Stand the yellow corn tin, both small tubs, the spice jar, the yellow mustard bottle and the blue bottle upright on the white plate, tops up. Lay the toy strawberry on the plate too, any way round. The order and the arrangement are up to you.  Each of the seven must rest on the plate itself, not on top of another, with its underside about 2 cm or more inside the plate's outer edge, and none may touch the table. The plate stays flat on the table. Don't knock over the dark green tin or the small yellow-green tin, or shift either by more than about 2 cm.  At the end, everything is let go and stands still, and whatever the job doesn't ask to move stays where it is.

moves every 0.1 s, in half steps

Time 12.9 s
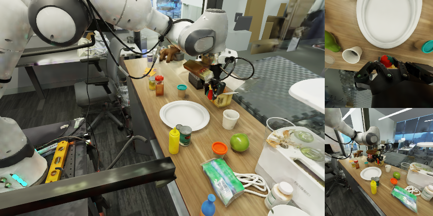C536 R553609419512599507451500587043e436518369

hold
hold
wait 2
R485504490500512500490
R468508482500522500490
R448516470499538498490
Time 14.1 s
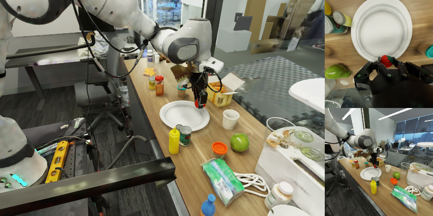C536 R537615411511599502486500599043e427507368

R432512468500544496490
R443512473500534496490
R454512476499528494490
R460514479497524495490
R468512484497520495490
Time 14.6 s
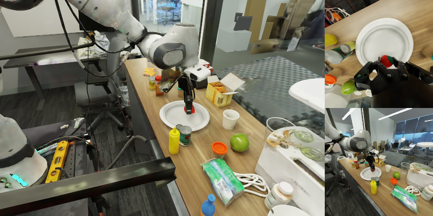C536 R527619405511599500506499600043e421501367

R481514491497514495490
R492514495497508495490
R502514499497506495490
R505516501498504492490
R509518504498504492490
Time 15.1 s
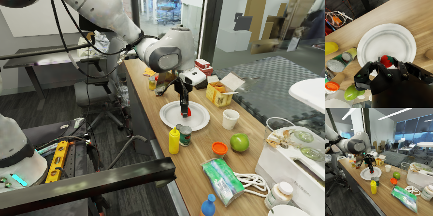C536 R524622404511599500509499600043e419500367

R509520504496502493490
R510516506497502495490
R513512506497502495490
R516508507497502495490
R517508506497502495490
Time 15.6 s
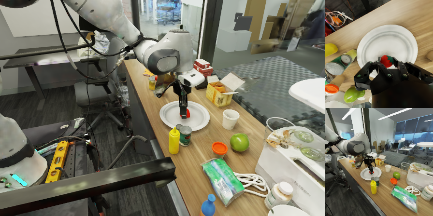C536 R523623404511599500509499600043e419500367

R517508506497502495490
R515508505497502495490
R512506505
R511504503
R508500502
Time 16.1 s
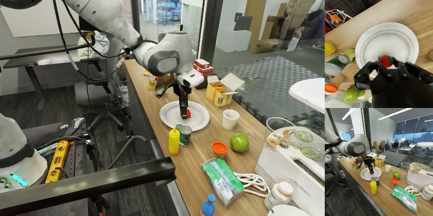C536 R524624404513599499510500599043e420501368

R507498500
R505498501
hold
hold
hold
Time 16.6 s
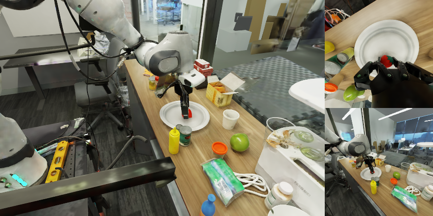C536 R525624404514599499510500599043e420501368

hold
hold
R497498499498500501524
R497498499498500501524
R497500499500500500524
R496500498501500502518
